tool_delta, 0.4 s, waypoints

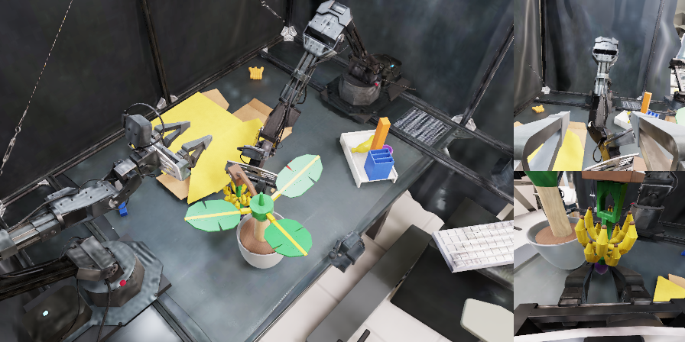R -45 855 571, -35 29 -89, -93 -1 36, 26. L -131 613 606, 68 -1 73, 73 -10 -68, 63. Camera 918, 0 78 63, 100 0 0

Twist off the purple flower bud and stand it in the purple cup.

R496498499463499515492 L500500500500500500500
